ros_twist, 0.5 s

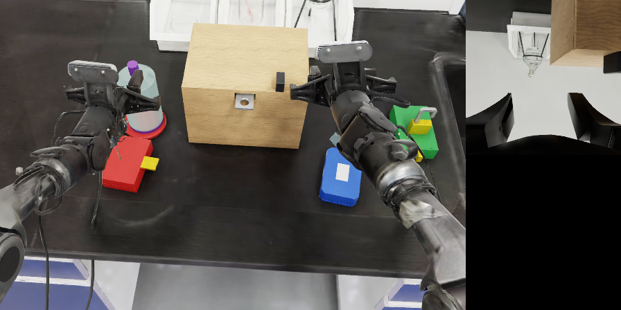R 598 -152 242, 93 8 -36, -10 99 -3, 55. L 616 229 188, 97 -8 -21, 8 100 0, 36. Camera 17 -17 816, 56 4 -82, 7 -100 0

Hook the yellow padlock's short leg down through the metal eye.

right_twist: {linear: {x: -0.007, y: -0.147, z: -0.021}, angular: {x: 0.06, y: -0.16, z: 0.06}}
right_gripper: {position: 0.057}
left_twist: {linear: {x: 0.000, y: 0.000, z: 0.000}, angular: {x: 0.00, y: 0.00, z: 0.00}}
left_gripper: {position: 0.036}
